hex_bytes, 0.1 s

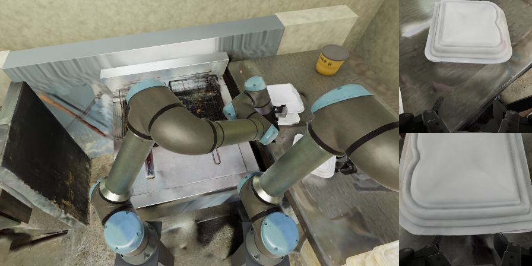R 616 952 478, -35 92 15, 40 0 92, 69. L 343 891 597, 45 87 -21, -40 -1 -92, 69. Camera 982, -1 82 57, 100 1 0

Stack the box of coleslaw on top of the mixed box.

84E80582A8058727F1372800800800800800800378
